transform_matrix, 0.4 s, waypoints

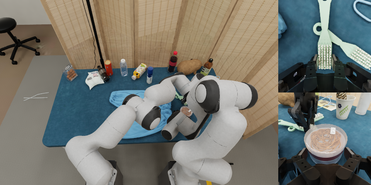R 386 -310 32, 67 -53 -52, -63 -78 0, 83. L 514 -340 22, 8 6 -100, 59 -80 0, 29. Camera -154 27 1102, 57 0 -82, 1 -100 1
right matrix: 0.407 -0.625 0.666 0.386 -0.326 -0.780 -0.533 -0.310 0.853 0.000 -0.522 0.032; gripper: 0.083
left matrix: 0.801 0.594 0.079 0.514 0.591 -0.805 0.056 -0.340 0.097 0.002 -0.995 0.022; gripper: 0.029

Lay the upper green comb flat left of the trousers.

right matrix: 0.427 -0.632 0.647 0.380 -0.345 -0.775 -0.529 -0.306 0.836 0.003 -0.549 0.021; gripper: 0.043
left matrix: 0.820 0.568 0.078 0.513 0.565 -0.823 0.055 -0.332 0.096 -0.001 -0.995 0.080; gripper: 0.000
